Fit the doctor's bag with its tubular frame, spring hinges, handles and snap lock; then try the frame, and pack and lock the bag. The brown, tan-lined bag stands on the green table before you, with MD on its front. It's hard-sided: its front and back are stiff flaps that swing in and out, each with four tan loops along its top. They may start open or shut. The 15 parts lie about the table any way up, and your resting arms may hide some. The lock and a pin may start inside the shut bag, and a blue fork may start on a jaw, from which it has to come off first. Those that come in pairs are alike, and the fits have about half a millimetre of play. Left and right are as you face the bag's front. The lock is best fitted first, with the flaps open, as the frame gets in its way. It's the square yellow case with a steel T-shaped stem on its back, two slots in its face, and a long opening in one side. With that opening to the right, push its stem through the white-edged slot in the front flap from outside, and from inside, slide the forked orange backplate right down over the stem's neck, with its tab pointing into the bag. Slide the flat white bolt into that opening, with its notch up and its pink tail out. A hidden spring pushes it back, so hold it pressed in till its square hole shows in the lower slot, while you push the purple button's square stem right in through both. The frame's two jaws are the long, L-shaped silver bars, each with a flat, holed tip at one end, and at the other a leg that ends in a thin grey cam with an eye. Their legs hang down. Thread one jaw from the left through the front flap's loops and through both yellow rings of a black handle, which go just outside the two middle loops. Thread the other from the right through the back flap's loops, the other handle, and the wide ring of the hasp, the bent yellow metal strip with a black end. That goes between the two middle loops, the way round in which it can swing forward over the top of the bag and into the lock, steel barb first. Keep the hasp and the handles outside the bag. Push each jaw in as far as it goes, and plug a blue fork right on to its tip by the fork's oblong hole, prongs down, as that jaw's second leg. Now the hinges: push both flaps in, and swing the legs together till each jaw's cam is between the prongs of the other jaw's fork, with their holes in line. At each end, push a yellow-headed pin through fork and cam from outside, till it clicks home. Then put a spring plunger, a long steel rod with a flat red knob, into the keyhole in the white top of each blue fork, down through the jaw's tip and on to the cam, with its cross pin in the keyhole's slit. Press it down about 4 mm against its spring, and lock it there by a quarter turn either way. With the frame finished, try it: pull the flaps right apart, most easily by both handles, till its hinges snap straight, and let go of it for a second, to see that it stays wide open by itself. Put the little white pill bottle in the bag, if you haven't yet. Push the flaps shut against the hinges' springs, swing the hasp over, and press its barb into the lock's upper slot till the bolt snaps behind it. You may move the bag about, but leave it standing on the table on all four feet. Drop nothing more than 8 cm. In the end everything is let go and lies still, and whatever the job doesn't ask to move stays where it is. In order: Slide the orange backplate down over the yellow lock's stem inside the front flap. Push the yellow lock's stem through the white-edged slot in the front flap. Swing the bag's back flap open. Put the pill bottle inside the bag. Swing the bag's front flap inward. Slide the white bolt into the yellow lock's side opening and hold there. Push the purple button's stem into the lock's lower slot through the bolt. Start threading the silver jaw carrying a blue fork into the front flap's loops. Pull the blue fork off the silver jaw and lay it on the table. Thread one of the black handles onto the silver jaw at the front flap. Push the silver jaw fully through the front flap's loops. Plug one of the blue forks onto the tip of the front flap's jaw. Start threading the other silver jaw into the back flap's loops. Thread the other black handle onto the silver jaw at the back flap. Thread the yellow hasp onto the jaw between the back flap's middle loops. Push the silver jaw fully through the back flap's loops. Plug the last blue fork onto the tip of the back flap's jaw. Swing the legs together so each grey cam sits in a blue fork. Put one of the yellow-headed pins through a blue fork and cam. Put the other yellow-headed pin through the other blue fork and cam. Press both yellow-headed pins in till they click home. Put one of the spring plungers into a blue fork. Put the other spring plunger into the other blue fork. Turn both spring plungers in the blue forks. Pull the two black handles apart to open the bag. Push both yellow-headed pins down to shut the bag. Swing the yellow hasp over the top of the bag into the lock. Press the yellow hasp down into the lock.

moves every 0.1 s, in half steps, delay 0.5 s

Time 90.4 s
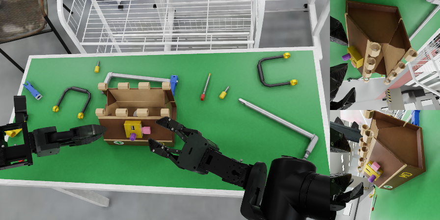C564 R464680316422531554450519416036e571610242 L431689321583548528553416486035e330643240

R509486511475506525500e505514487 L477498529520526518500
R509486509473506525500e505514487 L479498531520526516500
R509488511473506525500 L484502534518528516500
R507486509475506525500 L486508538518528518500
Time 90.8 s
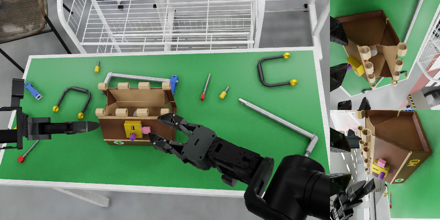C564 R465677318418527550446491416036e572611240 L425690326581556519559428463035e332640249

R509490509473506525500 L493510543520528518500
R509488507473506525500 L495512547520528518500
R509488509473506525500 L500514548518526518500
R507488507473506525500 L500516548518526518500
